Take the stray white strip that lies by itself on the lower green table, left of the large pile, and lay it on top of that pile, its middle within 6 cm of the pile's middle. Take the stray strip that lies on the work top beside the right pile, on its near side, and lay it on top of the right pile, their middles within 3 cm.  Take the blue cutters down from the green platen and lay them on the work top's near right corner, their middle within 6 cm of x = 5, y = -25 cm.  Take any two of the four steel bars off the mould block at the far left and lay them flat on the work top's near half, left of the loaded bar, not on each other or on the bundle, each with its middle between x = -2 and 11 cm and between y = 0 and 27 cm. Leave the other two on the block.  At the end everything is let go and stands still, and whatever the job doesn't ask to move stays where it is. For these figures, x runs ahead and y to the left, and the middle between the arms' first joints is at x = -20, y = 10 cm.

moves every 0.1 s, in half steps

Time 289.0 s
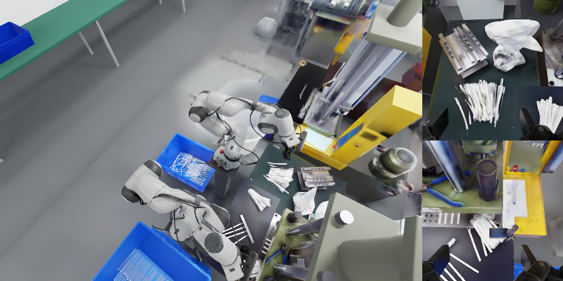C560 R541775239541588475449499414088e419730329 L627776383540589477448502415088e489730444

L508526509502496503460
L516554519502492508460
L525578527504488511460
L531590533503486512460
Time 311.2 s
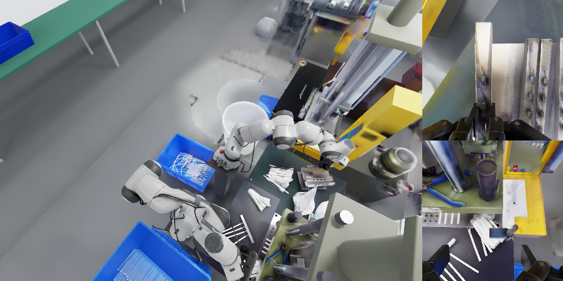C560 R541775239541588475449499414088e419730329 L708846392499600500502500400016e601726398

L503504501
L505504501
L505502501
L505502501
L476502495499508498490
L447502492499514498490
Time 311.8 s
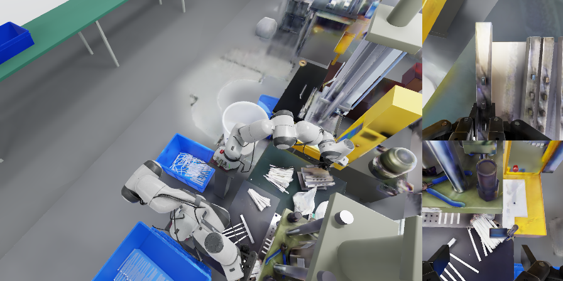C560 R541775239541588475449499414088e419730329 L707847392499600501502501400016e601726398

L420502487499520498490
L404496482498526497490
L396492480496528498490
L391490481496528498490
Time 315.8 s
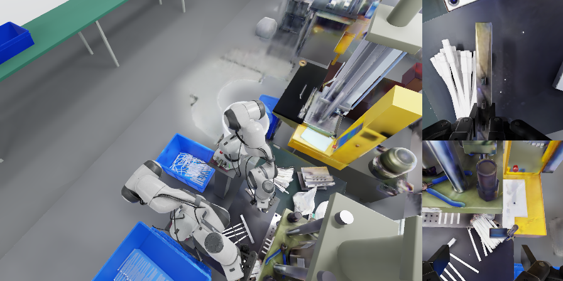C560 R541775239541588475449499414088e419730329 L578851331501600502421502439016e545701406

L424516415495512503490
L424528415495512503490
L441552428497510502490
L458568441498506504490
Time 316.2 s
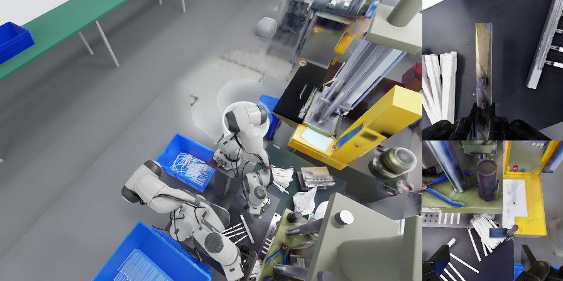C560 R541775239541588475449499414088e419730329 L568854323502600502417503444016e547703400

L475566454
L487562461
L492554467
L498546469
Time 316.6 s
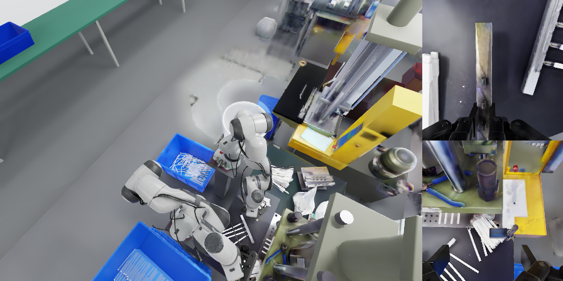C560 R541775239541588475449499414088e419730329 L566863322501600503417502445016e552705390

L502540471
L502534471
L500524472
L497520472
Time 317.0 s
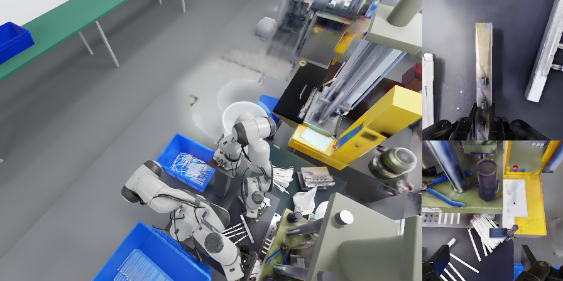C560 R541775239541588475449499414088e419730329 L567867322500600503417502444016e556707386

L495520473
L495520473
L496522474
L496518474
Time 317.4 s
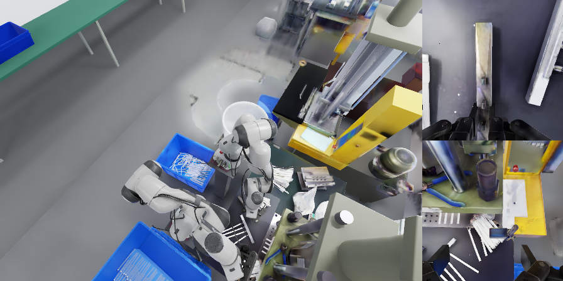C560 R541775239541588475449499414088e419730329 L566869321500600503417502444016e557708384

L496514474
L496508474496500500517
L496504474496500500517
L496502474496500500517
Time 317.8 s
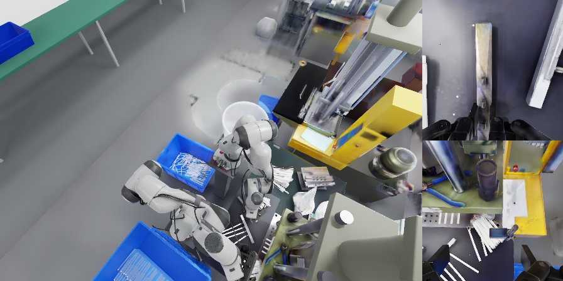C560 R541775239541588475449499414088e419730329 L566870321500600502417502444022e558709382

L496504477496500500516
L495506484497500502507
L496508493
L499510498
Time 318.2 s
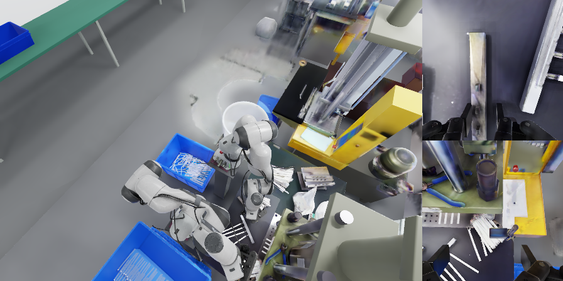C560 R541775239541588475449499414088e419730329 L566870318500600500417500445033e558709382

L500508500
hold
hold
hold
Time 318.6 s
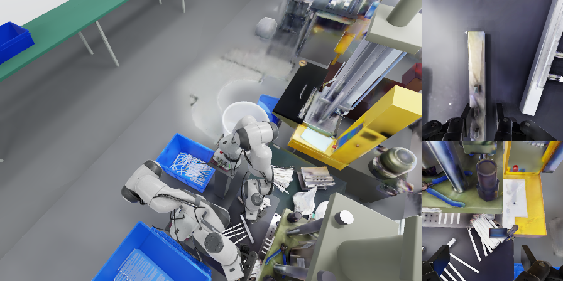C560 R541775239541588475449499414088e419730329 L566871318500600501417500444033e558710381

hold
hold
hold
hold
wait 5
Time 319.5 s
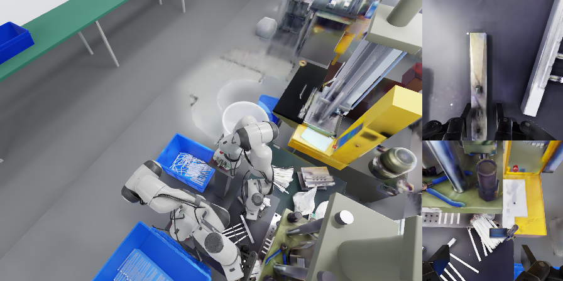C560 R541775239541588475449499414088e419730329 L566871318500600501417500444033e558710381

L498498501
L498498501
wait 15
L499450503
L502402503
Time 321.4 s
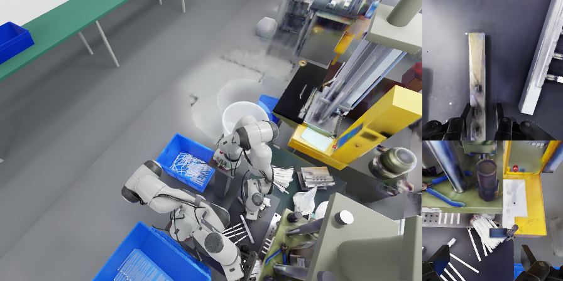C560 R541775239541588475449499414088e419730329 L566869318498600500417499444033e557709383

L528386520501496497500
L554386540501492495500
L574420559501490495500
L581454566502488496500
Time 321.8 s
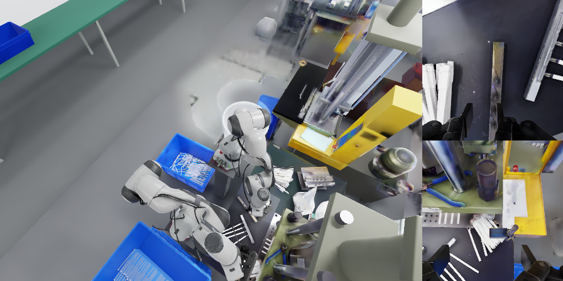C560 R541775239541588475449499414088e419730329 L573854321500600499419500441033e549703397

L581478566502486499500
L581492563503486501500
L579494560503486501500
L579494556503486501500
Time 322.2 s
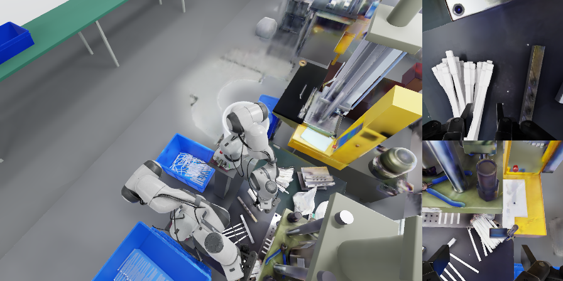C560 R541775239541588475449499414088e419730329 L585853330501600500424500435033e548702402

L578492554503486501500
L578490554501486502500
L581490555503486501500
L581490555503486501500
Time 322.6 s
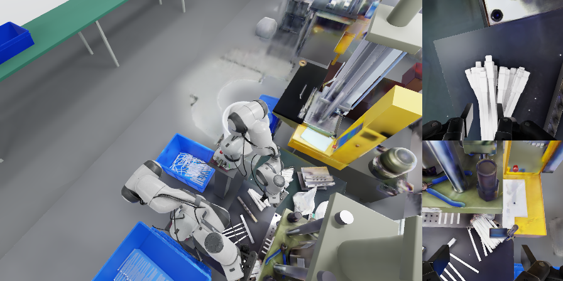C560 R541775239541588475449499414088e419730329 L597852338501600499430500429033e549702405

L581490555503486501500
L582492556503486501500
L584492555504486502500
L586492556504486502500
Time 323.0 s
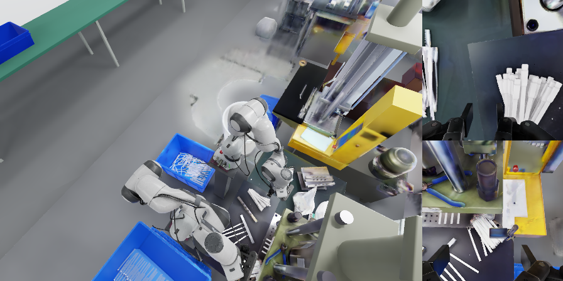C560 R541775239541588475449499414088e419730329 L609851347500600498436499423033e551702406

L587490553505488501500
L589492552505488501500
L590494551505488501500
L590496551505488501500
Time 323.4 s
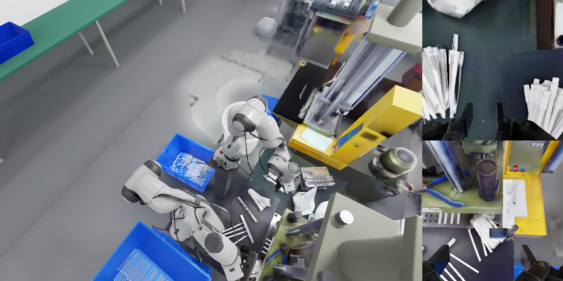C560 R541775239541588475449499414088e419730329 L620849355501600498442499418033e553702408

L591500553505488501500
L593504552506488503500
L594506554505486504500
L596508553505486504500
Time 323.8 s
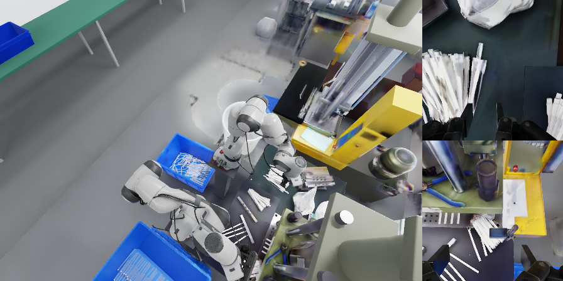C560 R541775239541588475449499414088e419730329 L632847362502600497449499414033e556702408

L597508554506486503500
L598508552508486505500
L600508548508486505500
L602510547506484506500
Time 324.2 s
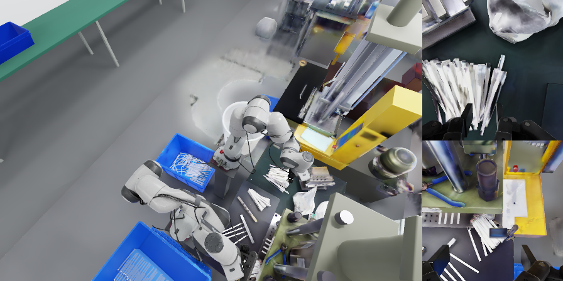C560 R541775239541588475449499414088e419730329 L645846369502600498456499410033e561703408

L606512542506482506500
L607514539506482506500
L610514528506480506500
L610516521506478506500
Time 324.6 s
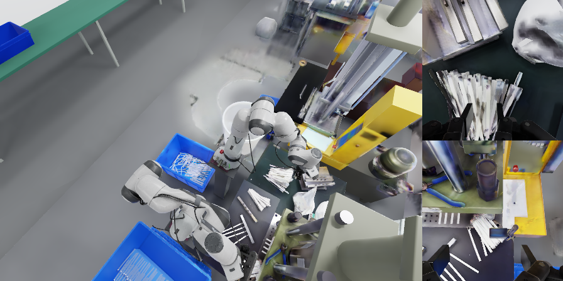C560 R541775239541588475449499414088e419730329 L658845375502600498465499406033e569705406

L613516510504474507500
L613518503504470507500
L613520491506468506500
L612522481506466506500
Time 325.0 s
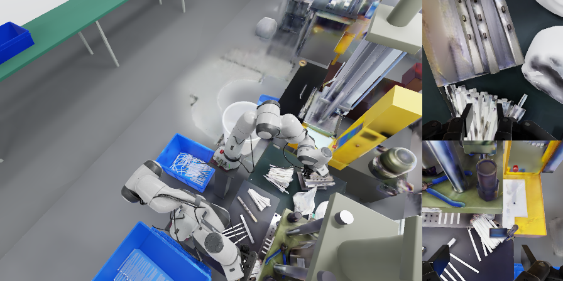C560 R541775239541588475449499414088e419730329 L672844375502600498476498403033e577709403

L609524468506466506500
L607526460505466504500
L605526454505464504500
L602526449506464506500
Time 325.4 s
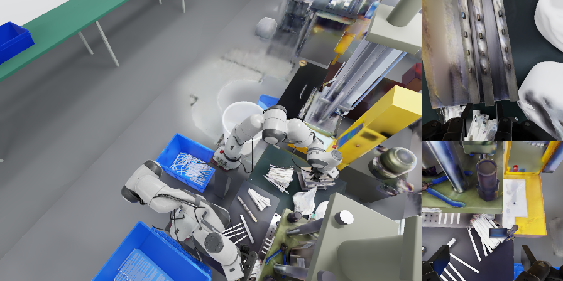C560 R541775239541588475449499414088e419730329 L685844369502600497492497400033e586714399

L575526463506474506500
L574528468508478505500
L568530474508480505500
L567528477506480503500
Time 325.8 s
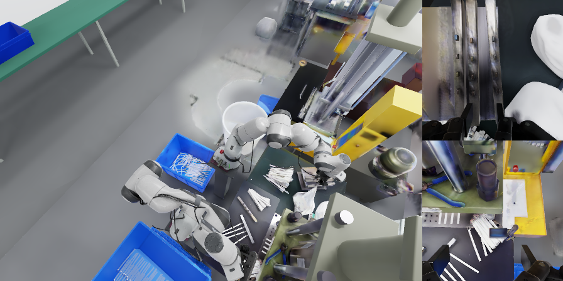C560 R541775239541588475449499414088e419730329 L694844364501600497501497400033e592720395

L555526484506484503500
L549528489506488503500
L545530494506490503500
L543530498506492503500
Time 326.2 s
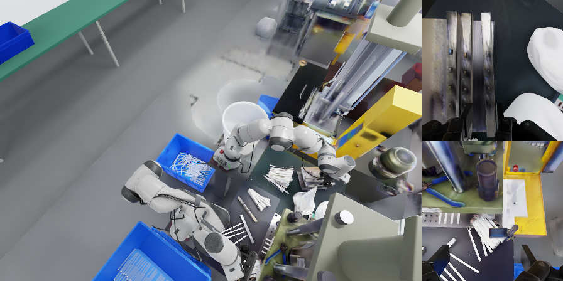C560 R541775239541588475449499414088e419730329 L699845361501600497505497400033e596723393

L539530500506492503500
L538530501506494503500
L536528502506494503500
L534528503506494503500
